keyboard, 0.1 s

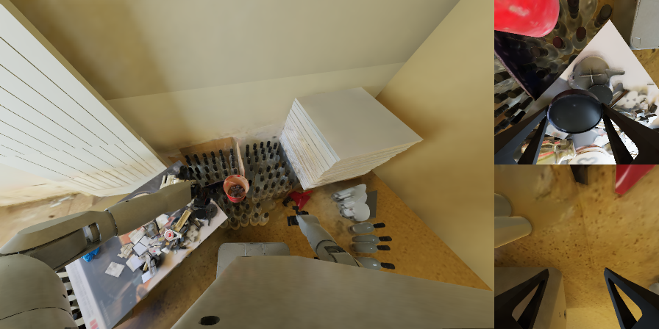R 380 1155 164, -1 100 0, 100 1 1, 89. L -260 881 254, 3 100 1, -6 1 -100, 77. Base. Camera 1002, 1 86 51, 100 -1 0

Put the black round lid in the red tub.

L> d9 r7 w6 q2 l1 x41
